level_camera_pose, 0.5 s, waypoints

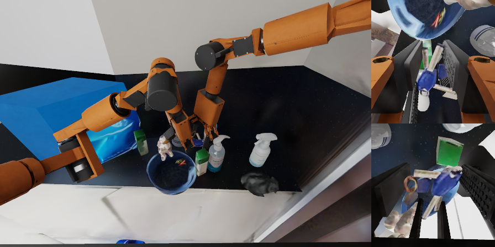R 52 498 421, -13 99 -5, 62 4 -79, 58. L 3 494 388, 15 97 16, -48 -7 87, 24. Base. Camera 701, 0 70 71, 100 -1 0
R513624355487599495562504421058 L501623347515597516452493587024 B500500500

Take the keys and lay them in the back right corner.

R513624356487599495562504421053 L501624347515597516452493588048
